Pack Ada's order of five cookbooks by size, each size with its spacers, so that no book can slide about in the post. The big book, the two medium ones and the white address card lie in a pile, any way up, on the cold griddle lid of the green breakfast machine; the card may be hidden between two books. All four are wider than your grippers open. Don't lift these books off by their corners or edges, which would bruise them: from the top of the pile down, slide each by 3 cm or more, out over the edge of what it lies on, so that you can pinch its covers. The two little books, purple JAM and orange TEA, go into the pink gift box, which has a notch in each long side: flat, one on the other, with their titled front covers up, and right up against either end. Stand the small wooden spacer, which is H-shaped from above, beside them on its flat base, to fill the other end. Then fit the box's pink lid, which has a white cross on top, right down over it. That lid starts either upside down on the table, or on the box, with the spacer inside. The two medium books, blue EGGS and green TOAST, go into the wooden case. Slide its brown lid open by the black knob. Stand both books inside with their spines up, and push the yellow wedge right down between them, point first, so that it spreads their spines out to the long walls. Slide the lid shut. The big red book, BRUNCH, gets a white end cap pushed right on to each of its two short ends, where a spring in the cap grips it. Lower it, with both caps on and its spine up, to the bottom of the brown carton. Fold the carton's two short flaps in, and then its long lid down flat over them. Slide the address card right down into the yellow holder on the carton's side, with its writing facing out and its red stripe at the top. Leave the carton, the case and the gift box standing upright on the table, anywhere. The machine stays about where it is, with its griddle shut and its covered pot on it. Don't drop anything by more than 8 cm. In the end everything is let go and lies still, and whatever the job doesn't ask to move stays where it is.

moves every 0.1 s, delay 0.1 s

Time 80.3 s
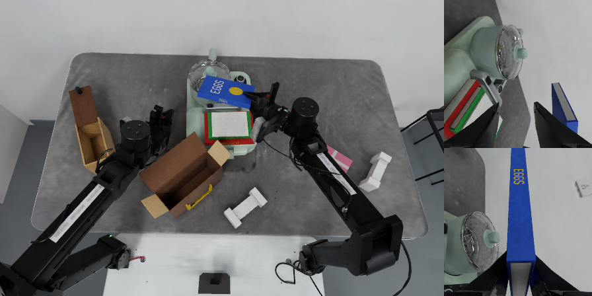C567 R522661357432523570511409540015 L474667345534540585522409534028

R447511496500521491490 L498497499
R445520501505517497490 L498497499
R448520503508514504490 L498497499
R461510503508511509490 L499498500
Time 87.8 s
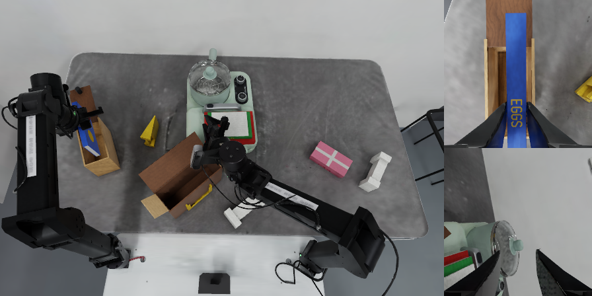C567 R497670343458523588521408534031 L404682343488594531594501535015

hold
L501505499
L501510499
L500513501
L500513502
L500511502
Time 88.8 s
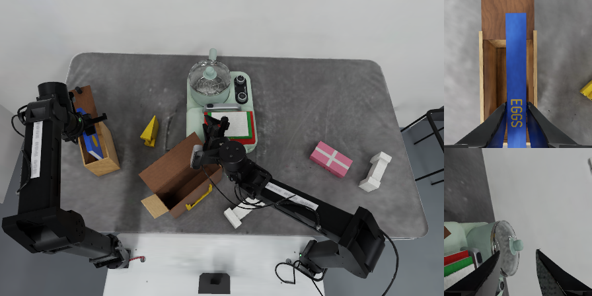C567 R497670343458523588521408534031 L405689342488594531594501535015

L502500497
L501501499
L501503500498500500490
L501504500497500499490
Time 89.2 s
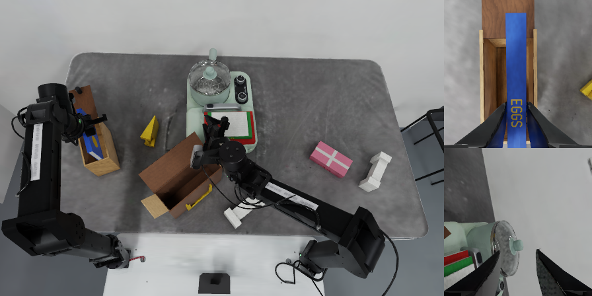C567 R497670343458523588521408534031 L405689341488594531594500535015

L501505500496500499490
L501505500495500498490
L501507499495500498490
L501508497494500498490
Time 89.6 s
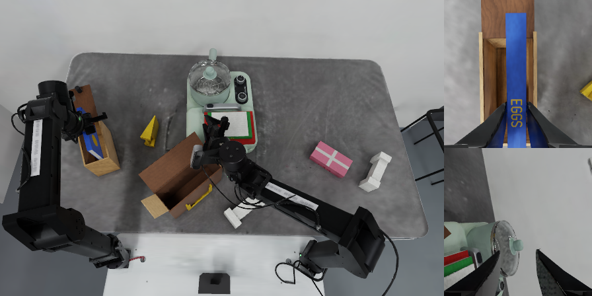C567 R497670343458523588521408534031 L404689343488595530594501535015

L502509496494500497490
L502509495494500498490
L502509494495501498490
L502509494495501498490
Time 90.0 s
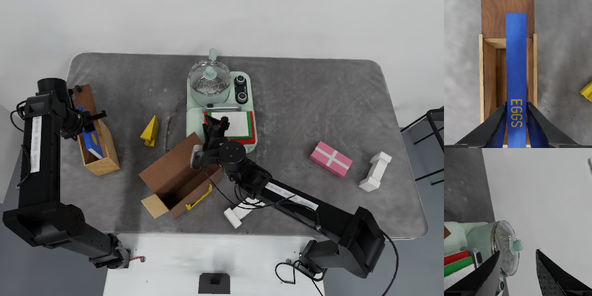C567 R497670343458523588521408534031 L404689344488595529593501536015

L503510494495500498490
L503510494495500498490
L502508495496500498490
L502506496497500499490
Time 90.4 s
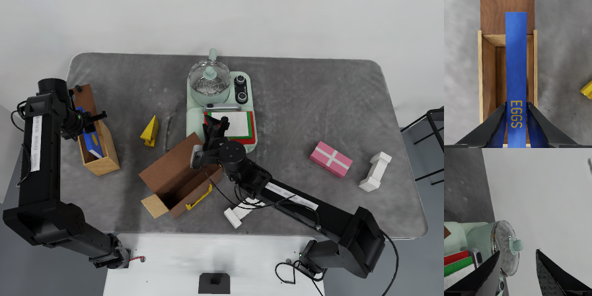C567 R497670343458523588521408534031 L404690343489596527593501536015

L501503498
hold
hold
hold
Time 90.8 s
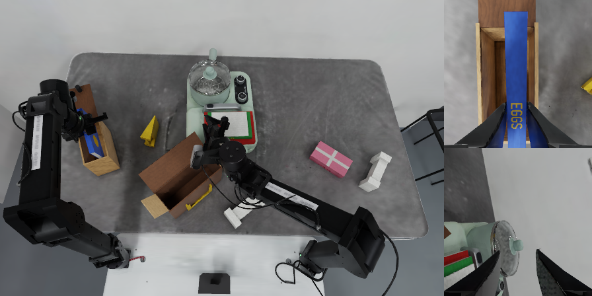C567 R497670343458523588521408534031 L405692342490596525594501535015

hold
hold
hold
hold
L500490501
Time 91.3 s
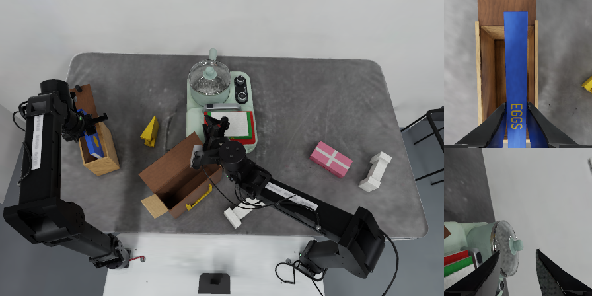C567 R497670343458523588521408534031 L405692342490597524594501535015

L500482500
L500476501501500500490
L500473502
L500482501
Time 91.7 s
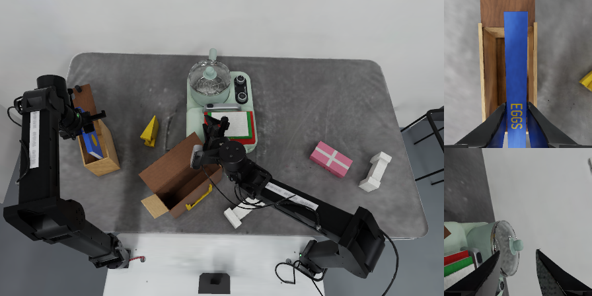C567 R497670343458523588521408534031 L405687341491597522594501535015

L500490500
L499494502
L499493503
L499493504
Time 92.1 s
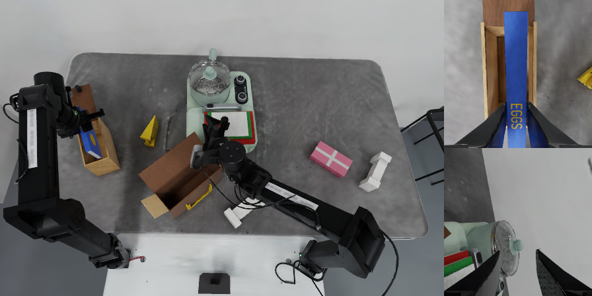C567 R497670343458523588521408534031 L405685341491597521594501535015

L499493504
L499495503
L499496502
L500497502
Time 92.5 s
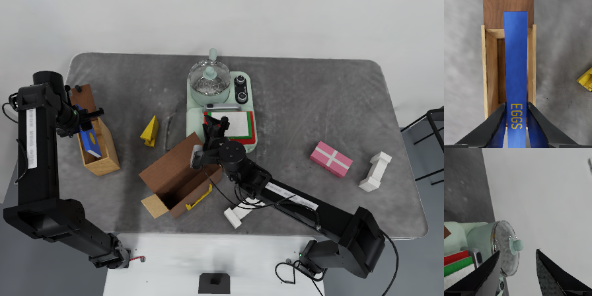C567 R497670343458523588521408534031 L405684341491597523594501535015

L500498501
hold
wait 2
L498494500496500498490
L497488501493499497490
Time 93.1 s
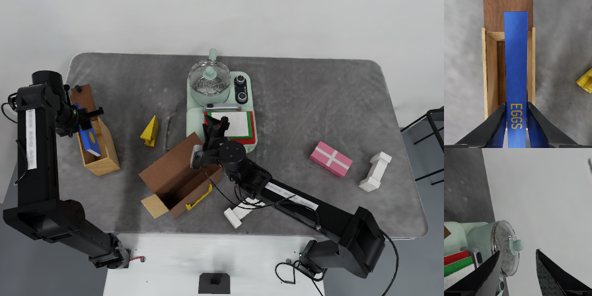C567 R497670343458523588521408534031 L405683342491597524594501535015

L500497498492499497490
L503509494492500497490
L502509495495500498490
L501505498
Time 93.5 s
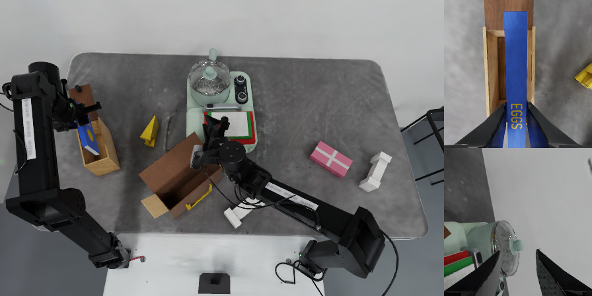C567 R497670343458523588521408534031 L404681343493598517593500536015

L501503498
L501503498
L501503498
L501502498
hold
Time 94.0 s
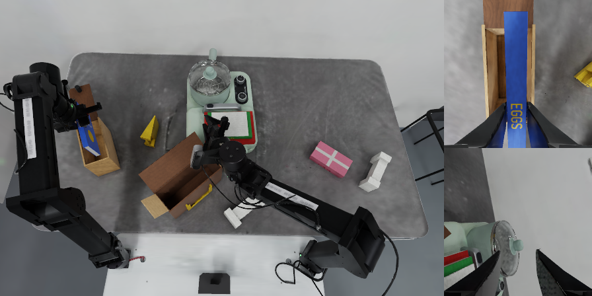C567 R497670343458523588521408534031 L404682342493598517593500536015

hold
hold
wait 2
L500505500
L499511501
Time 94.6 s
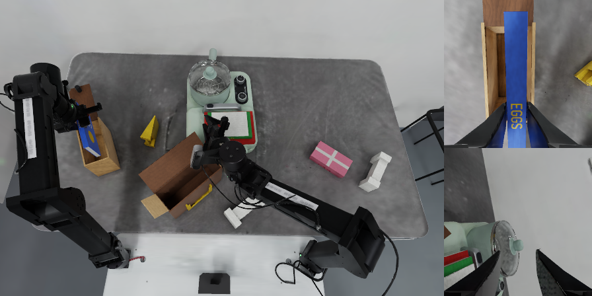C567 R497670343458523588521408534031 L405683342494599515593501536015

L499512502
L499510503
L498508503
L498507504502501501490
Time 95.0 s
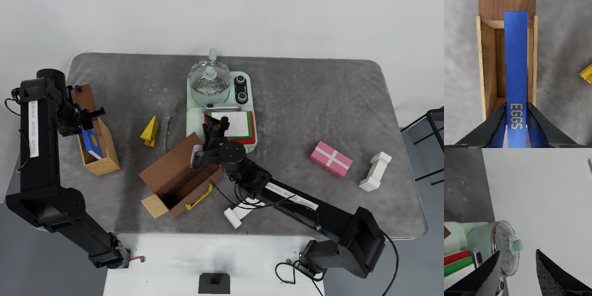C567 R497670343458523588521408534031 L405688341494599514593501536015

L499502502
L500499499
L500497498
L501497498
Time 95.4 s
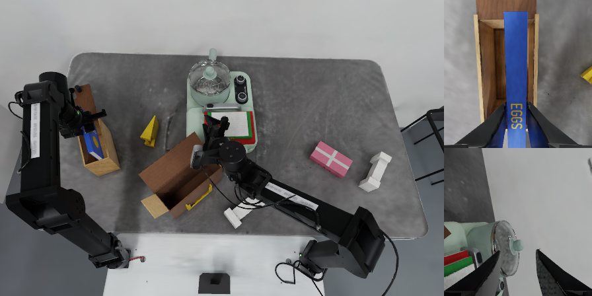C567 R497670343458523588521408534031 L405690341494599514593501536015

L500499499500500500490
L500500500498500499490
L499501500497500499490
L499502500497500499490
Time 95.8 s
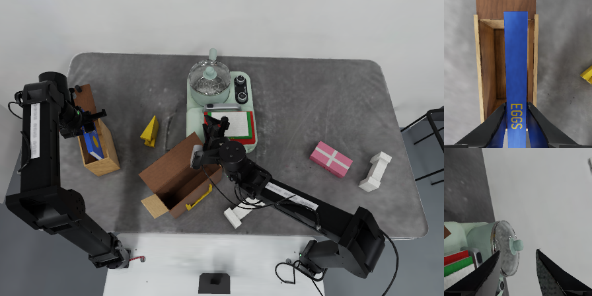C567 R497670343458523588521408534031 L405690341494599514593501536015

L499502500497500499490
L499502499497500499490
L499502499497500498490
L499502499496500498490
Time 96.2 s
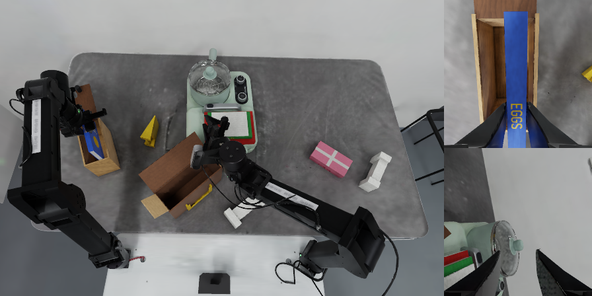C567 R497670343458523588521408534031 L405691342495599510593501536015

L500501499497500499490
L500500498
L500499498
L500499498
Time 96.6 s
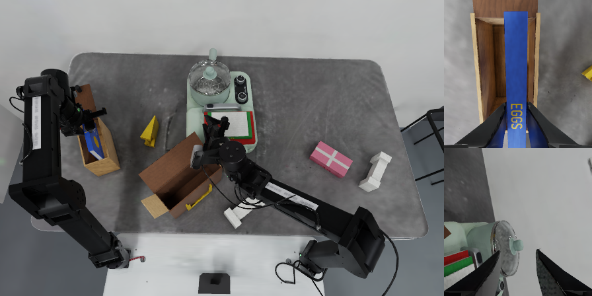C567 R497670343458523588521408534031 L405692342496600508593501536015

L500499498
L500499498
L500499498
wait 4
L500510501499501499490
L498520502
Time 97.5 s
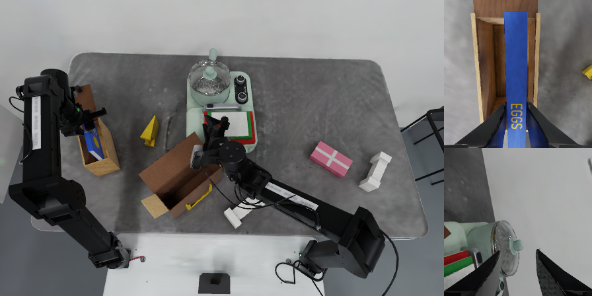C567 R497670343458523588521408534031 L405692342496600508593501536015

L498529502500500497490
L498532503502500496490
L499532504503500496490
L499530505504500497490
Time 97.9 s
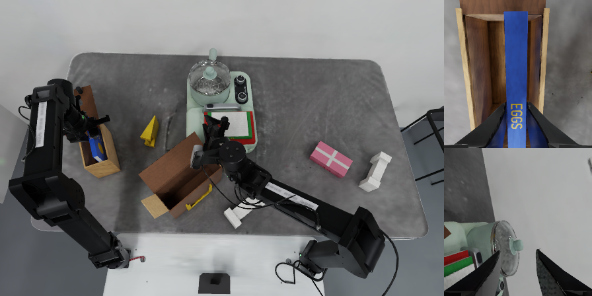C567 R497670343458523588521408534031 L404703341500600505594498535015

L499527506504500498490
L499524506504500499490
L498516506504500499490
L498511507504500500490
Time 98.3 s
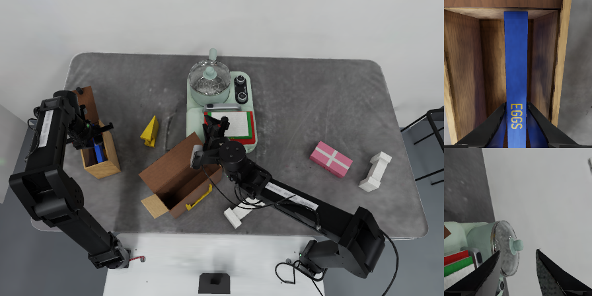C567 R497670343458523588521408534031 L404714340503600506593495535015

L499506507503500500490
L498505507
L498504507
L498504507
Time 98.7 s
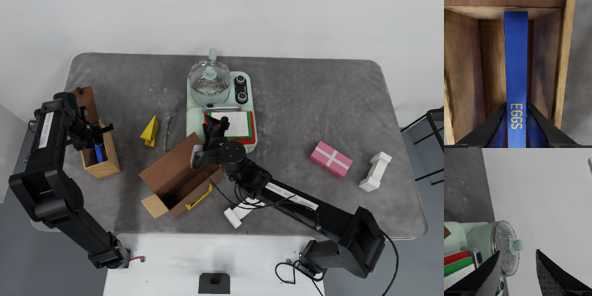C567 R497670343458523588521408534031 L404714340503600507593495535015

L498504507
L499504507
L499504506
L499503505
L499503505
L499503505
L499502505
L499503505
L499503505
L499503505
L499503505
L499502505
L499502505
R511497499500499499488 L499503505502500500514
